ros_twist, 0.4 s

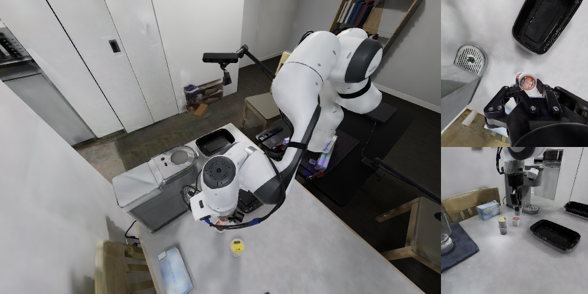R 690 23 125, -7 -3 -100, -44 90 1, 49. Camera 822 175 746, -40 -52 -75, -79 61 0

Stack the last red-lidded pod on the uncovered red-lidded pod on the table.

twist: {linear: {x: -0.001, y: -0.001, z: -0.030}, angular: {x: 0.01, y: 0.00, z: 0.01}}
gripper: {position: 0.009}
